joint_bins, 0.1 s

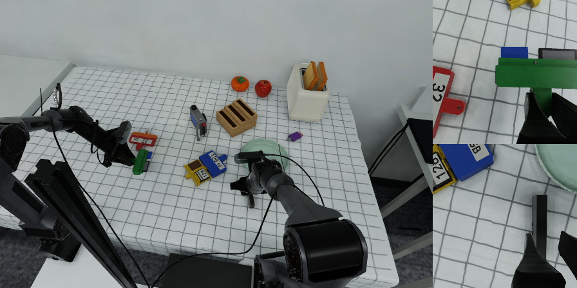R joints 17 75 -32 0 32 4, 234 -225 60, 30 8 -95, 26 -97 -1, 32. L joints 5 95 -50 -42 60 109, 269 192 71, -1 -56 -83, -99 -14 11, 20. Camera -158 -172 766, 61 9 -78, 16 -99 1

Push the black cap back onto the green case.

128 128 128 128 128 127 81 128 128 128 128 128 128 0
